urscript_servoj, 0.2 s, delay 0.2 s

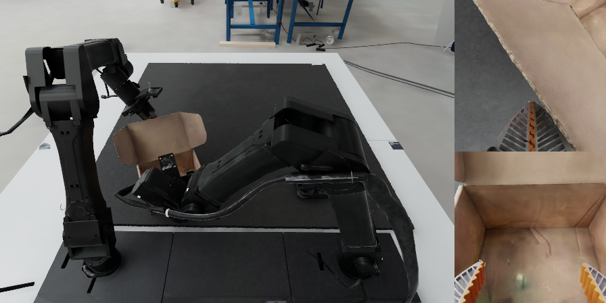R joints 83 116 65 1 45 40, 196 156 95, 78 33 -53, 39 -92 -1, 70. L joints 5 124 108 -84 32 106, 388 231 149, -11 -54 -83, -99 15 3, 0. Camera -214 -10 626, 70 2 -71, 2 -100 -1
servoj([1.4403, 2.0160, 1.1430, 0.0118, 0.7851, 0.6958]) # right
rq_move(59) # right
servoj([0.0857, 2.1586, 1.8852, -1.4729, 0.5594, 1.8575]) # left
rq_move(255) # left

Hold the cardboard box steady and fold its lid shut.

servoj([1.4345, 2.0480, 1.1390, -0.0193, 0.7508, 0.7089]) # right
servoj([0.0365, 1.9151, 1.6955, -1.4710, 0.5725, 1.7841]) # left
